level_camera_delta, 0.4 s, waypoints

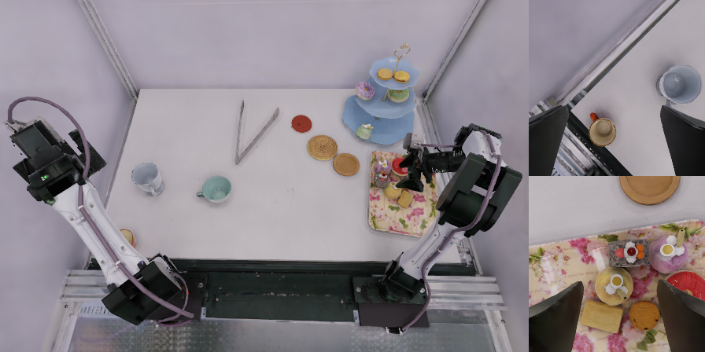R 393 839 490, -74 62 27, 33 -2 95, 67. L -474 639 388, -56 63 55, 70 1 71, 86. Camera 941, -2 86 50, 100 2 0

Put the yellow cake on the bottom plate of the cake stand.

R498503491497500504499 L500500500500500500501
